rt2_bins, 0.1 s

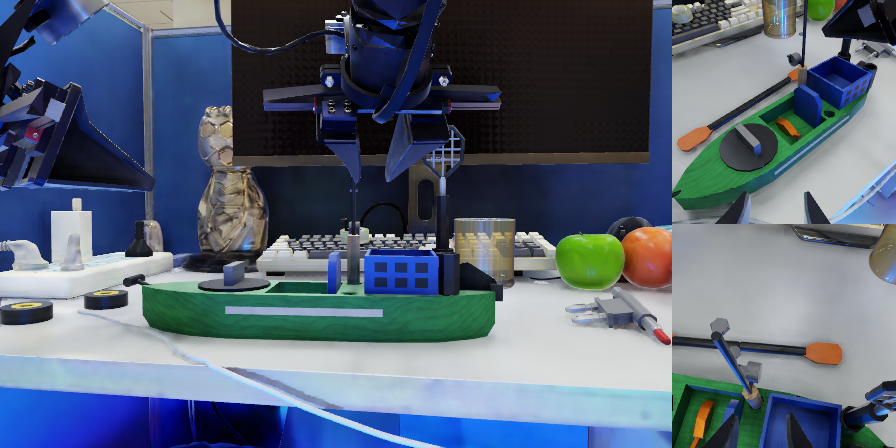R 396 -47 137, 77 4 -64, 6 -100 1, 24. L 317 127 128, 64 -68 -34, -73 -69 1, 26. Camera -33 -16 111, 100 0 -4, 0 -100 0

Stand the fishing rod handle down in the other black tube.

0 128 130 128 127 130 129 185 128 128 128 128 128 128 179
